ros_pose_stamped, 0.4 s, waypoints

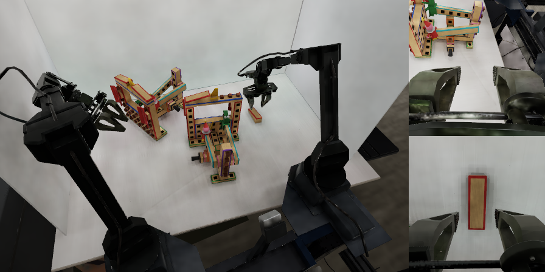R 455 -346 68, -1 0 -100, -10 -99 0, 50. L 327 235 312, -38 -69 -62, -92 30 24, 44. Camera -220 190 828, 60 -24 -76, -38 -92 -1
right_pose: {position: {x: 0.4546, y: -0.3463, z: 0.0680}, orientation: {x: -0.999, y: 0.053, z: 0.003, w: 0.001}}
right_gripper: {position: 0.0502}
left_pose: {position: {x: 0.3266, y: 0.2345, z: 0.3123}, orientation: {x: 0.568, y: -0.697, z: 0.162, w: 0.406}}
left_gripper: {position: 0.0438}

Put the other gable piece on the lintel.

right_pose: {position: {x: 0.4537, y: -0.3470, z: 0.0170}, orientation: {x: -0.999, y: 0.053, z: 0.002, w: 0.001}}
right_gripper: {position: 0.0503}
left_pose: {position: {x: 0.3265, y: 0.2345, z: 0.3123}, orientation: {x: 0.569, y: -0.697, z: 0.162, w: 0.406}}
left_gripper: {position: 0.0442}
